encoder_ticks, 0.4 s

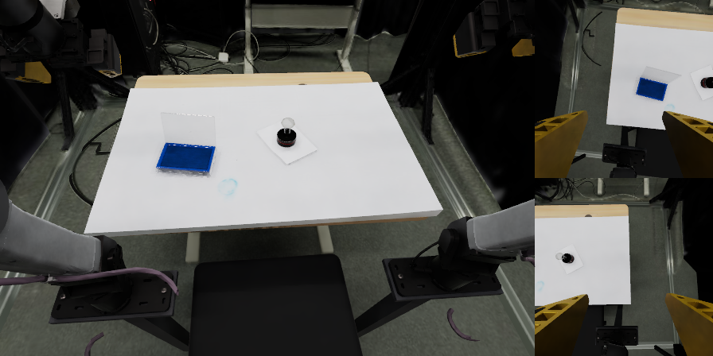R joints -13 76 98 -83 -6 -11, 274 -351 330, 50 1 -86, 1 -100 0, 94. L joints 5 77 91 -79 0 -1, 286 337 289, 42 5 -90, 11 -99 0, 94. Camera -158 59 579, 59 -6 -80, -7 -100 3
1905,2909,3166,1102,1975,1925,94,2106,2929,3087,1150,2047,2037,94

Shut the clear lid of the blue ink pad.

1905,2909,3166,1102,1975,1925,94,1947,2998,3036,1208,1905,1639,94
